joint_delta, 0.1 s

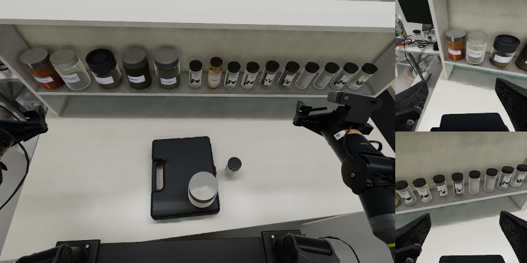R joints -15 54 -40 -1 15 1, 308 -363 300, 90 -18 -40, -20 -98 -1, 99. L joints 14 52 -40 -1 17 1, 297 373 310, 88 22 -41, 25 -97 0, 99. Camera 14 -21 694, 51 -5 -86, -5 -100 3

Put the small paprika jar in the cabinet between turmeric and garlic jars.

R490486495490519512501
